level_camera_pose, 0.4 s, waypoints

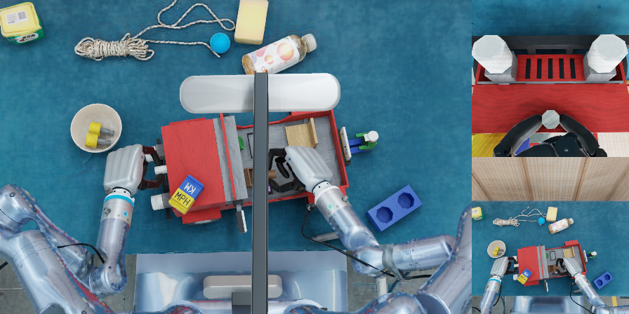R 71 1234 272, -93 35 -14, -15 0 99, 16, tips -29 100 107, -50 113 131, -53 87 95, -55 85 65, -70 83 53. L -162 1224 280, 78 62 13, -16 -1 99, 16, tips 19 102 111, 43 112 135, 38 76 82, 48 75 63, 62 70 51. Camera 1346, 0 97 25, 100 0 0
R518809318407535486485500599016t500500500i500500500m500500500r500500500l500500500 L459806320578562513484499599016t500500500i500500500m500500500r500500500l500500500

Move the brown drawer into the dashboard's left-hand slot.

R515808318407535486485499599000 L459806320578561513485498599000
